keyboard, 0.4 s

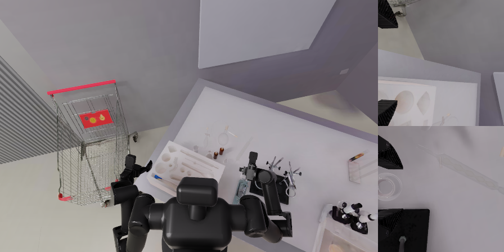R 395 1379 494, 17 91 37, 96 -7 -27, 63. L -307 1197 513, 22 57 79, 96 2 -28, 105. Camera 1478, -1 85 53, 100 1 0

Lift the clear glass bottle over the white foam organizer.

R> a3 f43 s8 l1 x1
